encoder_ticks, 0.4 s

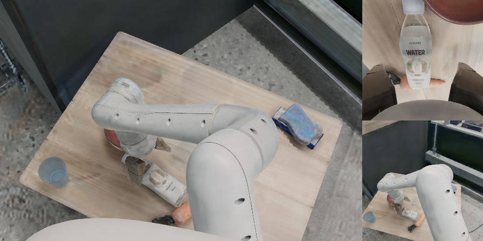R joints 23 51 43 79 -30 85 10, 510 118 80, -19 -30 -93, 87 -50 -2, 98. Camera 105 -13 1272, 42 6 -90, 13 -99 0
2314,2626,2539,2950,1710,3015,2165,98

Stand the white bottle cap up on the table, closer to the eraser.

2333,2620,2542,2969,1705,3020,2182,99
